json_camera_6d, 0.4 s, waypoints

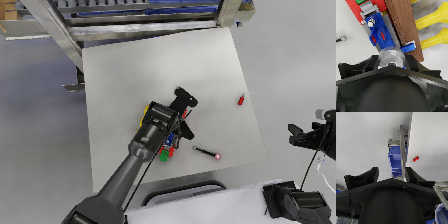R 390 45 613, -4 -32 95, -100 8 -2, 57. L 24 30 700, 17 7 98, -76 -63 18, 48. Camera 750, 1 -27 -96
{"right": {"position": [0.390, 0.045, 0.613], "rotation": [0.068, 0.943, 0.324, -0.997, 0.078, -0.020], "gripper": 0.057}, "left": {"position": [0.024, 0.030, 0.700], "rotation": [-0.628, 0.776, 0.060, -0.759, -0.627, 0.176], "gripper": 0.048}}

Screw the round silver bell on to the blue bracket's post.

{"right": {"position": [0.389, 0.044, 0.613], "rotation": [0.067, 0.943, 0.326, -0.997, 0.078, -0.021], "gripper": 0.056}, "left": {"position": [0.022, 0.030, 0.703], "rotation": [-0.634, 0.771, 0.055, -0.753, -0.632, 0.185], "gripper": 0.004}}
